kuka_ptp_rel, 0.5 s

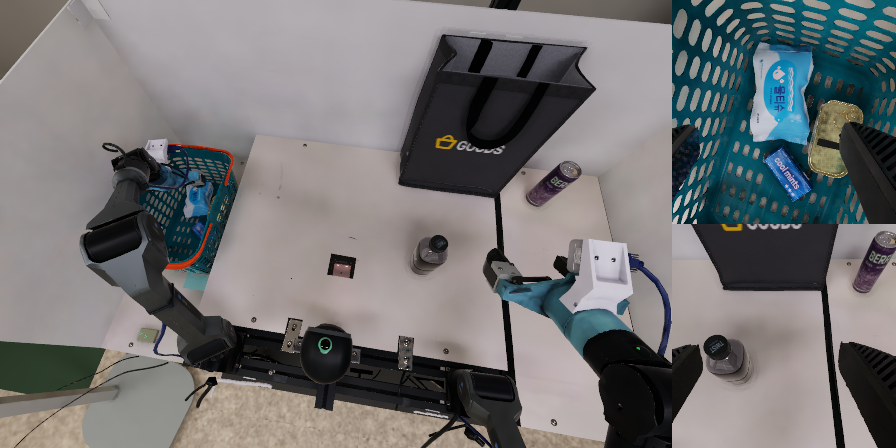R joints 1 41 -66 1 71 1, 204 -276 463, 76 4 -65, 4 -100 -2, 94. L joints 33 113 -81 -5 40 20, 395 541 184, 34 18 -92, 31 -95 -7, 94. Camera 1 15 947, 41 7 -91, 16 -99 0

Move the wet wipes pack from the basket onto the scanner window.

L: PTP_REL {A1 -3.57, A2 9.63, A3 -5.95, A4 8.75, A5 -2.38, A6 -12.91}
